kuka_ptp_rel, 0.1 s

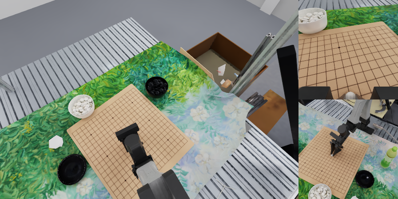R joints -9 100 30 39 1 0, 387 -63 22, 84 -14 -52, -16 -99 1, 18. Camera 150 -2 805, 39 -30 -87, -61 -79 0

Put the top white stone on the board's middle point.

PTP_REL {A1 -0.03, A2 0.04, A3 -0.10, A4 0.31, A5 -0.02, A6 0.03}
GRIP(15.9)
